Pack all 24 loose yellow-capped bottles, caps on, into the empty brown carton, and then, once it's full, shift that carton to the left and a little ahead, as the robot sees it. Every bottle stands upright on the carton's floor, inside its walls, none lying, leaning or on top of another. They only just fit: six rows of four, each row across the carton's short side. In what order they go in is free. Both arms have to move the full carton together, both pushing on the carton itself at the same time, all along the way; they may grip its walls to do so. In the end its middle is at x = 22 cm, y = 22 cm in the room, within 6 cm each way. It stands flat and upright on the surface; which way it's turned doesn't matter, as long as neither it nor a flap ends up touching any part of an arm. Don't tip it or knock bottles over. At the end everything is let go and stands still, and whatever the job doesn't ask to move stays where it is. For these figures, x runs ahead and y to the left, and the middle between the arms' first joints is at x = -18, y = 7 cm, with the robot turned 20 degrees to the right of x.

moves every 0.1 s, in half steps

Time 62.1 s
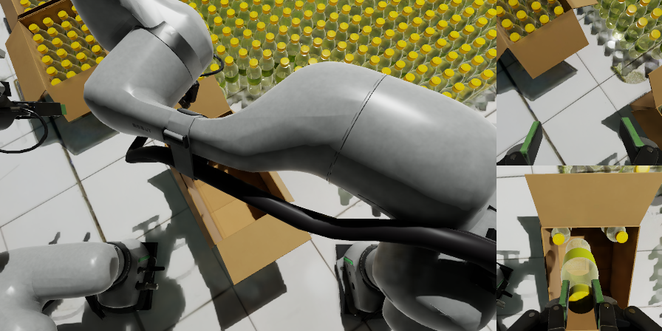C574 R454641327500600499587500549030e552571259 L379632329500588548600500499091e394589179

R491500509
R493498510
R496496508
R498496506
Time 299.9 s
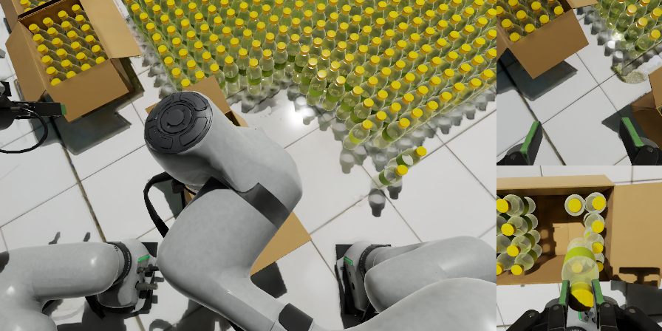C574 R482642281501600500548500412030e579566212 L379632329500588548600500499091e394589179

R476484496
R482484499
R488488501
R496494504
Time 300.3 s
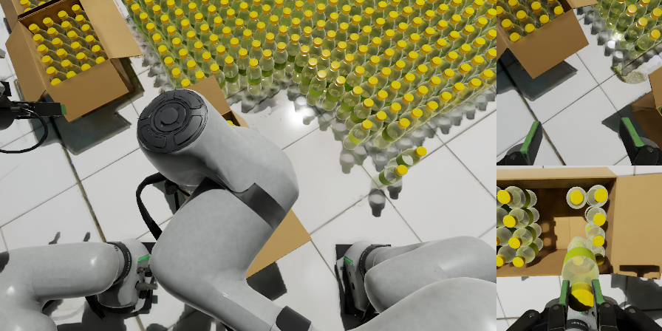C574 R479640281499600500549501413030e578566212 L379632329500588548600500499091e394589179

R502498504
R504500502
R506500500
R506500498
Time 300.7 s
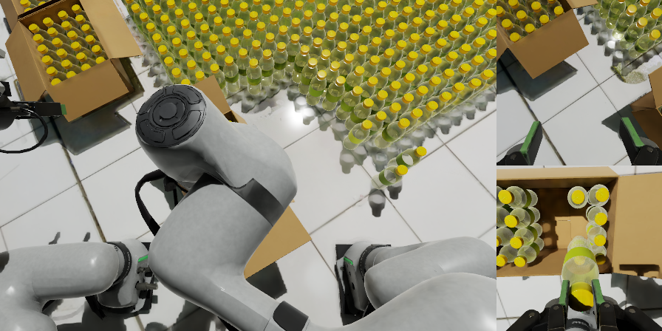C574 R479640281499600500548500413030e578565213 L379632329500588548600500499091e394589179

R506498496
R506498496
R504498498
R504498498
